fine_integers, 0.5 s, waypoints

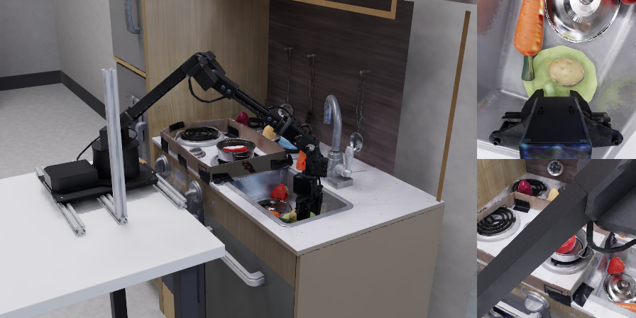R 318 -297 -25, 0 -1 -100, 94 34 0, 32. Camera -386 -1137 558, 49 78 -39, 85 -53 0
31845,-29653,-2507,18044,25635,-148,3228

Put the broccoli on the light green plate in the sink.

31829,-29641,-2550,18044,25635,-148,4727
